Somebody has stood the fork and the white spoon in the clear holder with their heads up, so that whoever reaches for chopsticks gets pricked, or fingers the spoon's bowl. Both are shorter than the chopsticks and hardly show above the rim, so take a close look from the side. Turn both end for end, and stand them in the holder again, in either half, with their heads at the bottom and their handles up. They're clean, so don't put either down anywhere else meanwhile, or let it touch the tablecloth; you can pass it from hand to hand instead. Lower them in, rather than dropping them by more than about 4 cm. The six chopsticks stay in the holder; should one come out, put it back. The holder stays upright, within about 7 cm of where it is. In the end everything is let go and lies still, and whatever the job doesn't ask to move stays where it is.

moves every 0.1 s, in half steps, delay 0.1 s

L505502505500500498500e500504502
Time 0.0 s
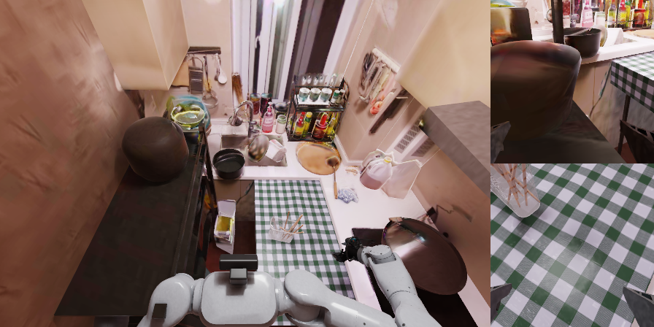C548 R621761341472583548587501550082e610666252 L398758343538526589592503460083e407708224

L523506518500498490500e499512506
L550510539497498481500e498526514
L581512557495500473500e496538524
L607510570491502468500e494546532
L635508573490506466500e493552539
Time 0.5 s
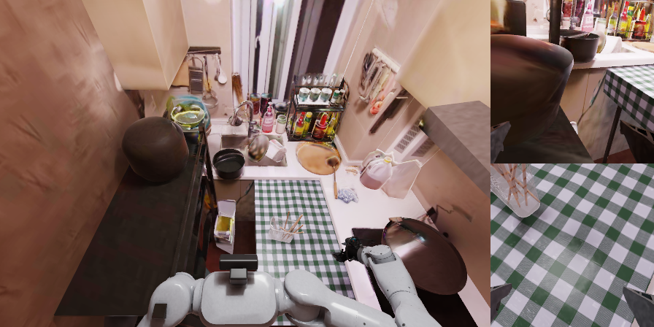C548 R621761341472583548587501550082e610666252 L409761352539524589592488462083e407713227

L660500571486510463500e494556548
L678496560482516464500e494558554
L691486544481522470500e493556560
L697480523480526478500e493550564
L697472501478532484500e492546566
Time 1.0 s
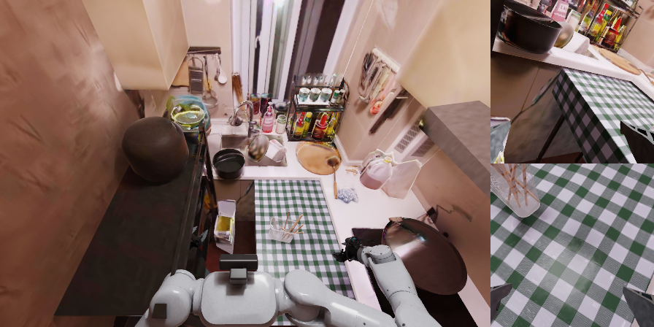C548 R621761341472583548587501550082e610666252 L451763366556526579579455459083e405727240

L687470477481536491500e494540568
L668468459484536497500e494534566
L642472446486536501500e493526560
L614476441491534506500e494520554
L587482446495528507500e496514544
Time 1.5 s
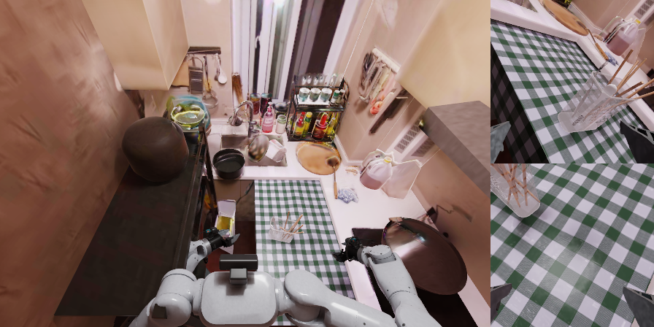C548 R621761341472583548587501550082e610666252 L493758357577536553563444447083e404735254

L561486456497520506500e496508534
L533492473499512504500e496504522
L512496488500506502500e498502510
hold
hold
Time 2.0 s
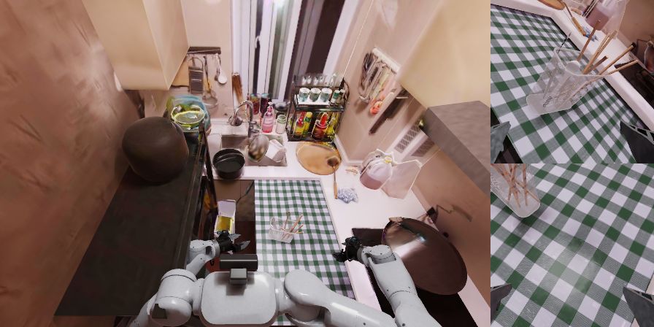C548 R621761341472583548587501550082e610666252 L504756349581540542558445440083e403737261

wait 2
R502496502e500498500
R507486507502504498500e498490500
R513470517505508497500e494480501
R517456521505510493500e489468502
R519444530506512491500e487458504
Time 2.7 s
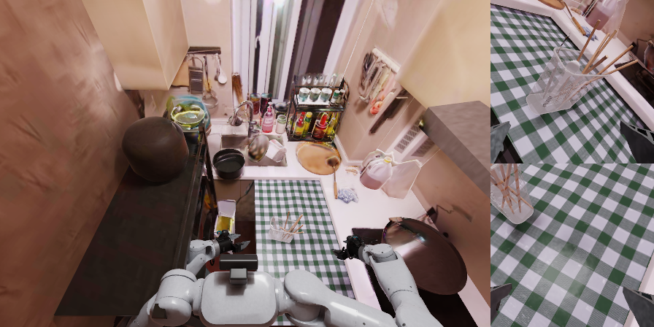C548 R622757344475582551588498547082e609663253 L504756349581540542558445440083e403737261

R518434536506512491500e484450509
R513426543506512489500e481442517
R503422549504510487500e475434524
R488420555502508486500e472430534
R471426562500504486500e470428543
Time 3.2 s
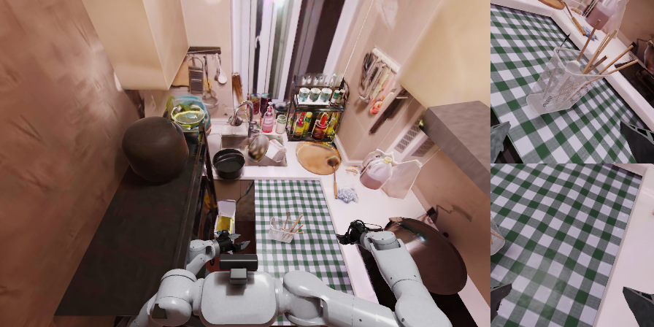C548 R625738357488580559593488536082e605650257 L504756349581540542558445440083e403737261

R452438567499500486500e466430555
R429454567494498487500e464432565
R407474565490494488500e460436576
R386494561487490492500e458444586
R370518548483486493500e455454592
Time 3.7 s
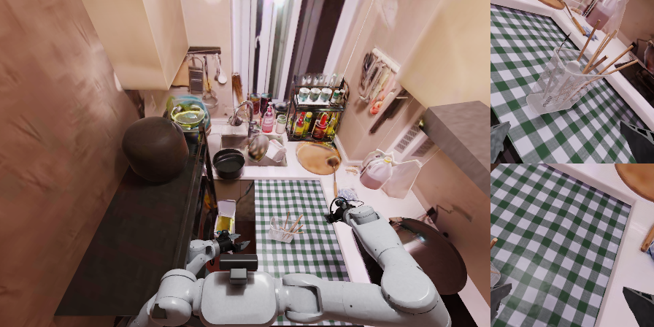C548 R608724375496582558591479536082e596634271 L504756349581540542558445440083e403737261

R360540534481484495500e454464595
R351556516476484496500e454474597
R350570496474482495500e456486596
R353576480474482497500e458494590
R366578464474482499500e461502584
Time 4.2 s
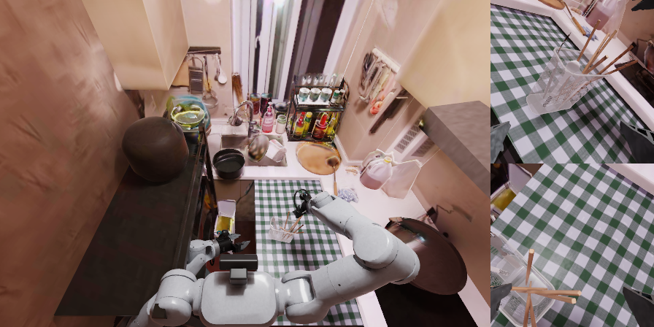C548 R572734381493590542585483550082e586627294 L504756349581540542558445440083e403737261

R380572454474484499500e464508575
R397564449476486500500e468510563
R417552453482488501500e475510550
R440538461486490501500e481510537
R464522473490494500500e488506522
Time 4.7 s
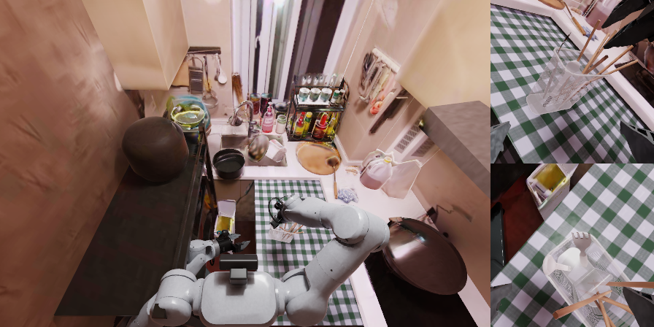C548 R546749371488596524579494561082e578628309 L504756349581540542558445440083e403737261

R486510487e494502509
R497504495
hold
hold
hold
R498512502500502500460
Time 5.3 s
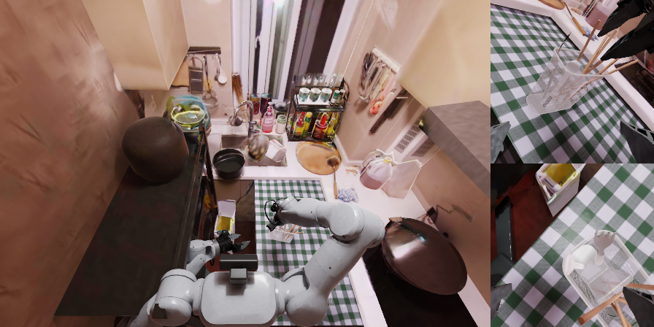C548 R543751369488597521578496563082e577629312 L504756349581540542558445440083e403737261

R495522503502504500460
R495528503502504498460
R498518500500500500479
R496516499498500500491
R497516504
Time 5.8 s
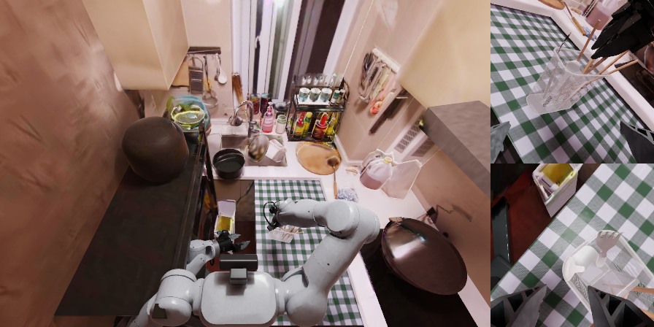C548 R543756369489597522579495561030e576631316 L504756349581540542558445440083e403737261

R497518506502502500500
R497516506502504500500
R497516504
R497514506
R499512506502502498500
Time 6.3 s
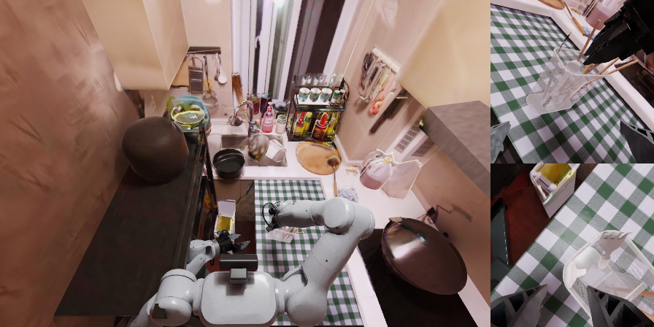C548 R542760370489597522580495559029e575633319 L504756349581540542558445440083e403737261

R499510506
R498510502
R498508502
R499506504500502500500
R499506504
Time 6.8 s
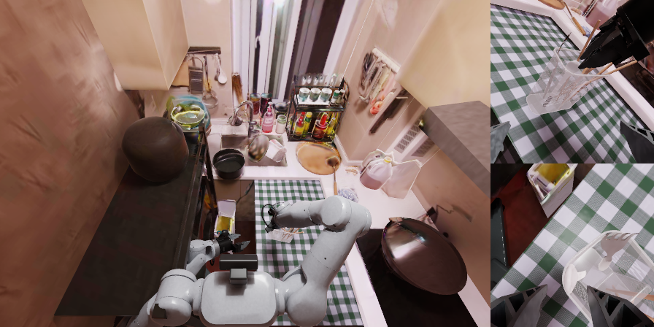C548 R542762370490597523581494559029e575635321 L504756349581540542558445440083e403737261

R499506504
R499506504
R499506506
R499506506502502500500
R499506504
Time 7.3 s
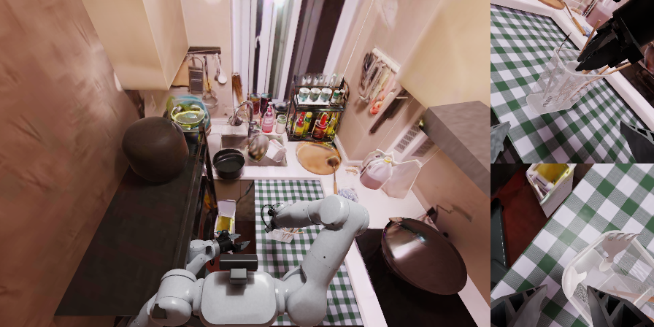C548 R541764371491597523581494558029e574636323 L504756349581540542558445440083e403737261

R497506504
R497506504
R499506504500502500500
R499506504
R499504504
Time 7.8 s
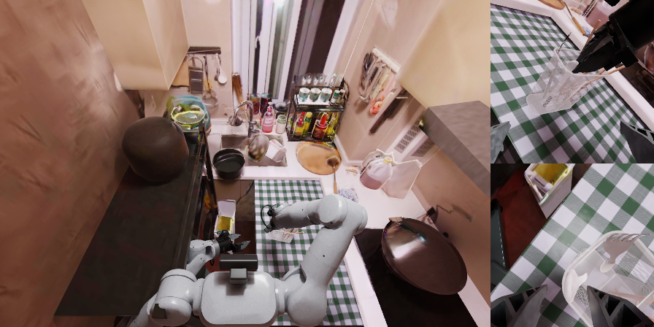C548 R541766371491597523582494557029e574637324 L504756349581540542558445440083e403737261

R499502504502502500471
R499500504502502500471
R500500502500500500485
R498500500500500500493
R498500500500500500493
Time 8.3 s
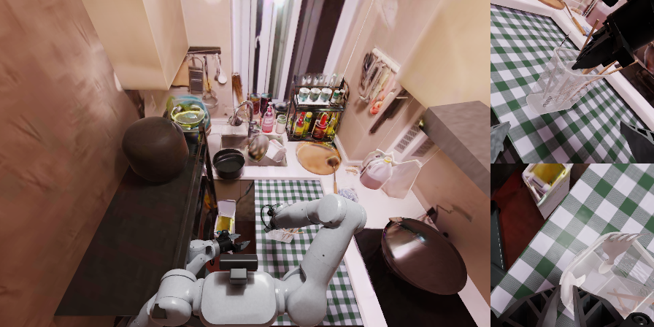C548 R541766371491597524583493556008e574637324 L504756349581540542558445440083e403737261

R500500500500500500493
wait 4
R498472500500500502493 L507484516496502497462
R496446501499500504493 L517468529495502493462
R495410507501500506493 L525444553496500487476
R495390507503500509493 L532436561492502486495e525530586
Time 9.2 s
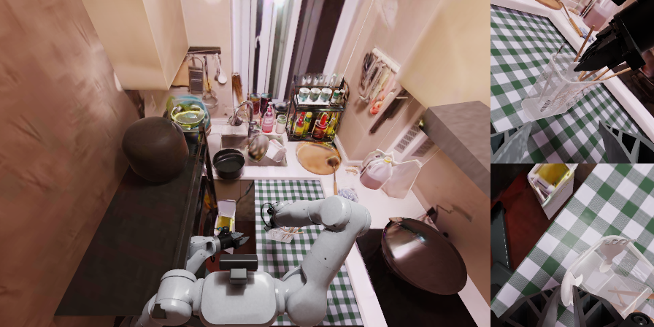C548 R540759370489597522582496557008e575634319 L506752352583539539556441441048e406740266

R496380511504502509493 L535428567493502484500e522522602
R496380511503502507493 L533432565494504487500
R496380511503502509493 L535432563495504485500
R498376514504502511493 L537428564493504484500e527500596
R509402516506508521493 L529442552493504484500e503484584
